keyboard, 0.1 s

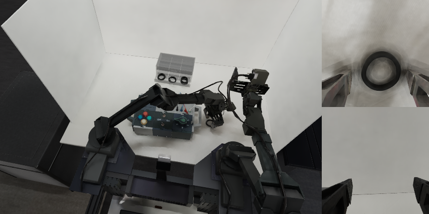R 353 603 584, 12 3 99, 99 6 -12, 67. L 275 956 547, 0 100 -1, 25 -1 -97, 61. Camera 976, 0 83 56, 100 0 0

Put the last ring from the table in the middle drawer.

L> f2
